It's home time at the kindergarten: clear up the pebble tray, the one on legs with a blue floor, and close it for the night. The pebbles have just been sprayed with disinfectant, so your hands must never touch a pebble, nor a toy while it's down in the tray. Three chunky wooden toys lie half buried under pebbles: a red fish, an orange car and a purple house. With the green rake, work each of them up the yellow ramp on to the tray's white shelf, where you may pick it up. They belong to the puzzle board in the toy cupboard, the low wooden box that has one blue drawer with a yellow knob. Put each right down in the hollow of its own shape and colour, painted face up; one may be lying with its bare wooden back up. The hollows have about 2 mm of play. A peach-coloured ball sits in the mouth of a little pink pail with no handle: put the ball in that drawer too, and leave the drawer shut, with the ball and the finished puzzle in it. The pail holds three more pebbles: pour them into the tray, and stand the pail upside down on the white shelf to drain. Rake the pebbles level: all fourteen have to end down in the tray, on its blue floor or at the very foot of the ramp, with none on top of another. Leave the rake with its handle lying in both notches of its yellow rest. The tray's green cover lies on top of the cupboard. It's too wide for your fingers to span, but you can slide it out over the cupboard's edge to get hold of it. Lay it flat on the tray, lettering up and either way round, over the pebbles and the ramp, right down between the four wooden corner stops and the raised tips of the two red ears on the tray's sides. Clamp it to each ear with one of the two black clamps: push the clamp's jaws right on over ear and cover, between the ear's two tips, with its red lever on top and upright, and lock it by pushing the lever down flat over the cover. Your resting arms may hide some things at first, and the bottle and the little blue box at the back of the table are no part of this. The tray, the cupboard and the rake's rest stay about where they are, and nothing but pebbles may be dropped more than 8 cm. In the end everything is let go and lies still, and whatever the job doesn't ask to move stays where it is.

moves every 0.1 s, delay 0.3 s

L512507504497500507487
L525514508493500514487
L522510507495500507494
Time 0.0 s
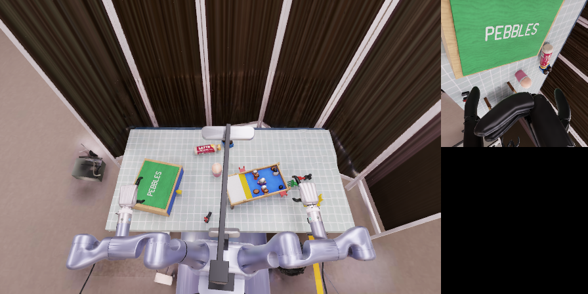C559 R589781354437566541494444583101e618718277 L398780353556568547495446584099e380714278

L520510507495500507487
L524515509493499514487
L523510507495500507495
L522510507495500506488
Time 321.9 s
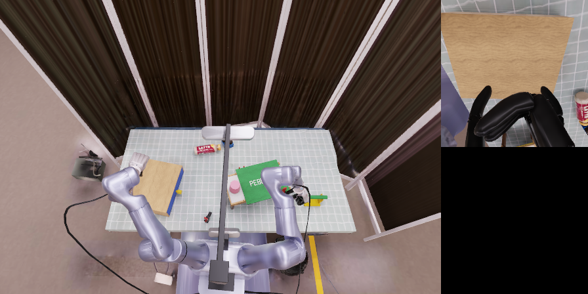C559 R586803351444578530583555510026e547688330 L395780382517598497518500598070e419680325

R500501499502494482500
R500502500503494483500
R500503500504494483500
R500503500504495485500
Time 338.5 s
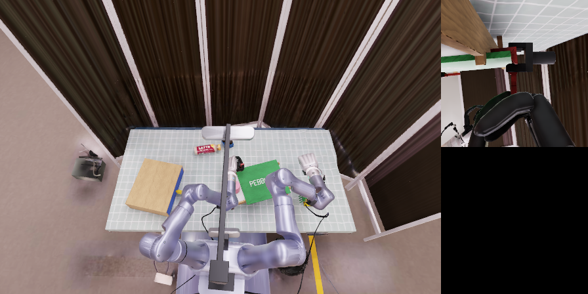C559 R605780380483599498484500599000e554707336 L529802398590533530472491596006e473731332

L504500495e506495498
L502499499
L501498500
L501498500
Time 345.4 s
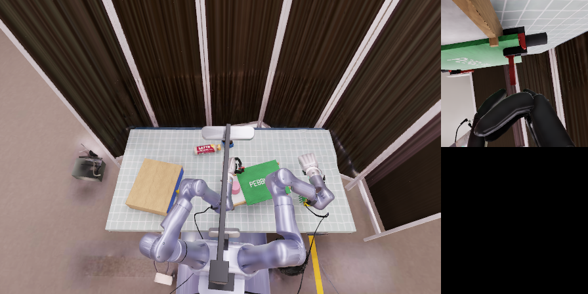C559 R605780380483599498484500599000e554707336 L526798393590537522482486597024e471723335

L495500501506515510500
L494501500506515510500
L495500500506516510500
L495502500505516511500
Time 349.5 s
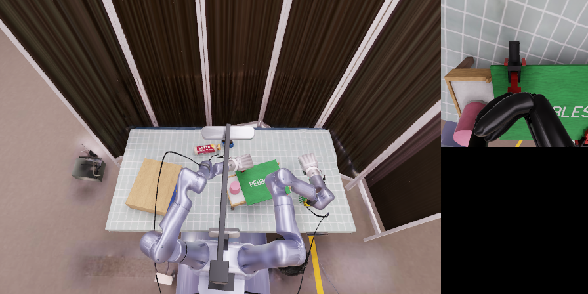C559 R605780380483599498484500599000e554707336 L528803392504599484596501528000e473709334

L505510487
L504511489
L503508493
L502507494
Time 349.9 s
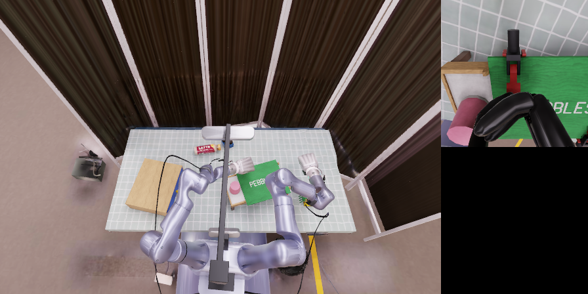C559 R605780380483599498484500599000e554707336 L530805388505599484596500528000e475708333

L502508495
L501509495
L501506496
L501506497
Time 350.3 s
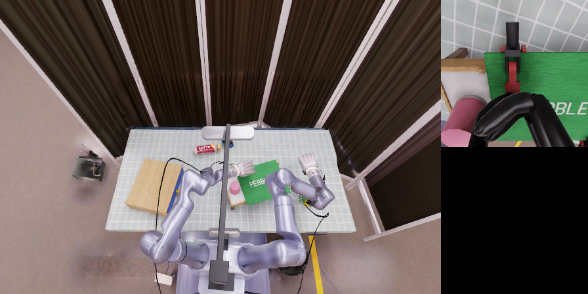C559 R605780380483599498484500599000e554707336 L531807386505599484596500528000e476710332

L501507497
L500506497
L500503498
hold
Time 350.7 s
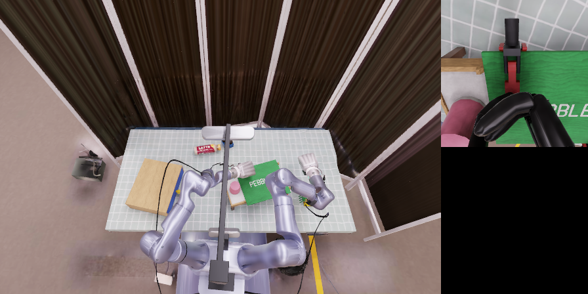C559 R605780380483599498484500599000e554707336 L531810385505599484596500528000e477712332

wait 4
R500500500500500500517 L500485500
R500500500500500500517 L500470500
R500500500500500500512 L502472503
R500500500500500500521 L499473502501500500514
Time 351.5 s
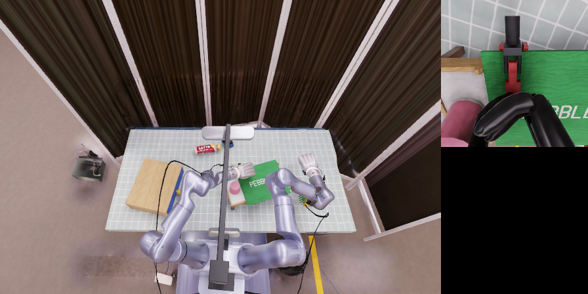C559 R605780380483599498484500599001e554707336 L531810383504598483596501528000e477711332

R500500500500500500520 L494471499500500500513
R500500500500500500511 L497476503501500499509
R500500500500500500521 L493481502500500500532
R500500500500500500520 L489482499499500501531
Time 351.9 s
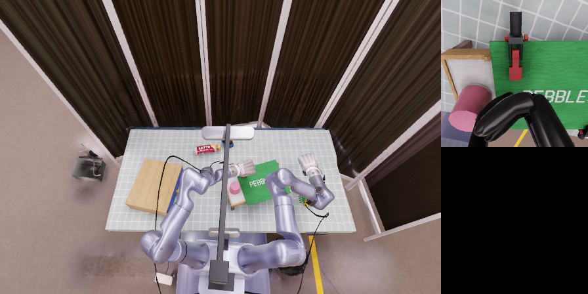C559 R605780380483599498484500599024e554707336 L530800383505598483596500528004e476702331

R500500500500500500511 L491479503501500500516
L495488501501500500505
R500500500500500500520 L495490501500500500532
R500500500500500500520 L495489501500500500531
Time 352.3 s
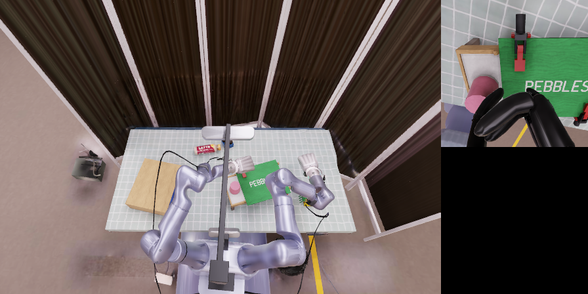C559 R605780380483599498484500599045e554707336 L528792384505598483596500528033e474695330

R500500500500500500512 L495489502501500500517
L496491501501500500505
L496491501
L496491501
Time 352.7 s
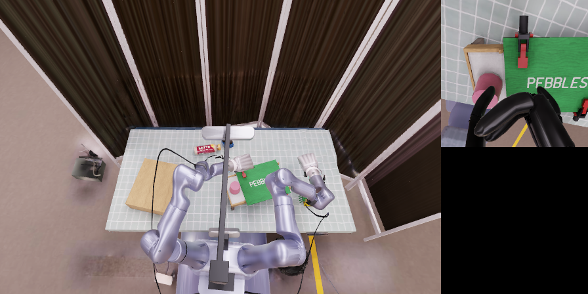C559 R605780380483599498484500599062e554707336 L526788384505598483596500528061e472691330

L496492501
L496493501
L498496501
L499498501
